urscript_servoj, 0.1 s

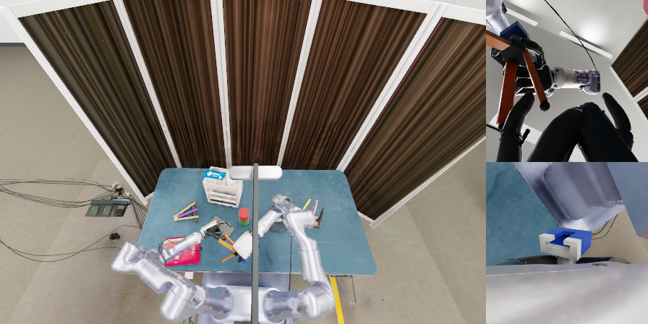R joints 105 -77 -25 -66 49 -96 197, 189 31 254, -22 6 -97, -81 55 22, 17, tips -12 98 109, -31 110 139, -31 74 86, -43 74 67, -58 71 57. L joints -33 -69 -3 -93 111 53 267, 302 112 228, -17 -90 40, 90 -30 -31, 76, tips 26 81 134, 44 142 146, 34 77 77, 47 83 63, 62 81 51. Camera -63 18 1289, 62 2 -79, 3 -100 0
servoj([1.8254, -1.3447, -0.4299, -1.1515, 0.8523, -1.6764, 3.4456]) # right
rq_move(209) # right
set_thumb([-0.012, 0.098, 0.109]) # right
set_index([-0.031, 0.110, 0.139]) # right
set_middle([-0.031, 0.074, 0.086]) # right
set_ring([-0.043, 0.074, 0.067]) # right
set_little([-0.058, 0.071, 0.057]) # right
servoj([-0.5770, -1.2125, -0.0560, -1.6307, 1.9379, 0.9167, 4.6672]) # left
rq_move(50) # left
set_thumb([0.026, 0.081, 0.134]) # left
set_index([0.044, 0.142, 0.146]) # left
set_middle([0.034, 0.077, 0.077]) # left
set_ring([0.047, 0.083, 0.063]) # left
set_little([0.062, 0.081, 0.051]) # left

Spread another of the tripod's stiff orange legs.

rq_move(255) # right
servoj([-0.5925, -1.2905, -0.0985, -1.5962, 1.8814, 0.8870, 4.6930]) # left
rq_move(57) # left
set_thumb([0.026, 0.080, 0.134]) # left
